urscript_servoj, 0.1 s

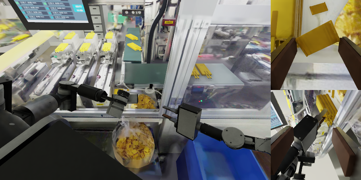R joints -4 93 -25 -86 -33 15 -132, 556 116 204, 22 93 -29, -28 -22 -93, 40. L joints 30 65 -7 -112 -30 109 -111, 585 383 95, 48 32 -82, 54 -84 0, 42. Torso joints 479. Base. Head 32 42. Camera 120 29 729, 63 39 -67, 53 -85 1
servoj([-0.0727, 1.6182, -0.4315, -1.4961, -0.5779, 0.2563, -2.3067]) # right
rq_move(116) # right
servoj([0.5171, 1.1293, -0.1141, -1.9601, -0.5248, 1.9013, -1.9331]) # left
rq_move(110) # left
set_torso([0.479])
set_base([0.000, 0.000, 0.0000])
set_head([0.5570, 0.7324])

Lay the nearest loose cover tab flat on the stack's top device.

servoj([0.5210, 1.1099, -0.1001, -1.9913, -0.4916, 1.9149, -1.9403]) # left
rq_move(174) # left
set_base([0.000, 0.000, 0.0001])
set_head([0.5552, 0.7296])
